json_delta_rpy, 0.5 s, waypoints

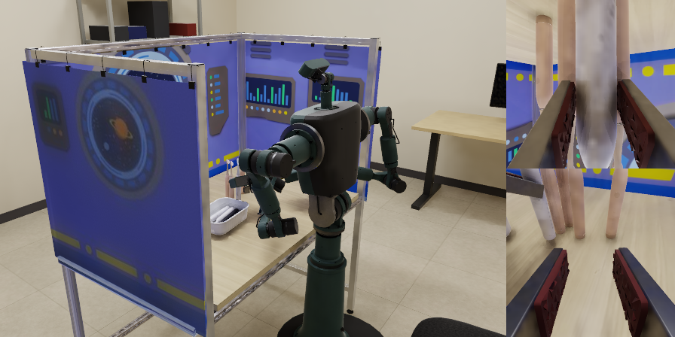R 361 -205 122, 87 30 -39, 33 -94 1, 26. L 474 -72 113, 80 -41 -43, 46 89 0, 23. Camera -716 1440 885, 56 -76 -34, -81 -59 0

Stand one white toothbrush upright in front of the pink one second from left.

{"right": {"position": {"x": 0.9, "y": -1.3, "z": -1.8}, "rotation": {"roll": -0.1, "pitch": 0.1, "yaw": -0.1}}, "left": {"position": {"x": 6.4, "y": -3.0, "z": -3.8}, "rotation": {"roll": -0.2, "pitch": 0.0, "yaw": 0.1}, "grip": 0.00}}
